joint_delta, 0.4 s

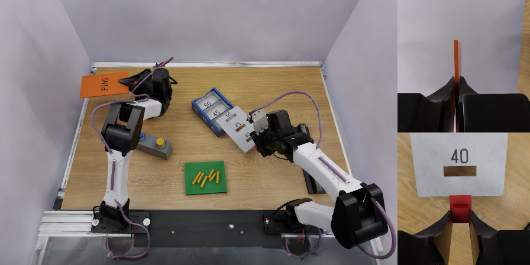R joints 19 68 42 -29 -5 -18, 263 -205 92, 51 28 -82, 59 -80 9, 22. L joints -17 130 83 42 -76 89, 510 328 176, 51 86 -2, -7 2 -100, 4. Camera -172 17 979, 49 1 -87, 0 -100 -1

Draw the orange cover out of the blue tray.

R500500499500500500478 L501469500505513498496
